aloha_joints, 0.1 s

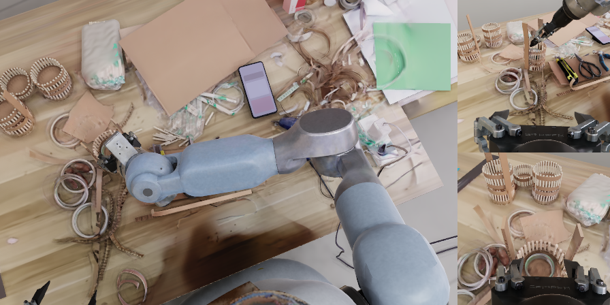R joints -7 75 -54 84 94 -21 58, 570 83 120, 62 18 -77, 29 -96 1, 63. L joints 119 -46 -59 -123 -28 15 32, 295 282 185, 60 -48 -64, -62 -78 1, 103. Camera 106 4 1322, 25 -13 -96, -47 -88 0
[2.078, -0.807, -1.022, -2.140, -0.495, 0.269, 0.562, 1.00, -0.124, 1.302, -0.948, 1.467, 1.635, -0.371, 1.013, 0.61]

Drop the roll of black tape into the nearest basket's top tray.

[2.078, -0.807, -1.022, -2.140, -0.495, 0.269, 0.562, 1.00, -0.116, 1.256, -0.922, 1.599, 1.680, -0.387, 1.104, 0.60]
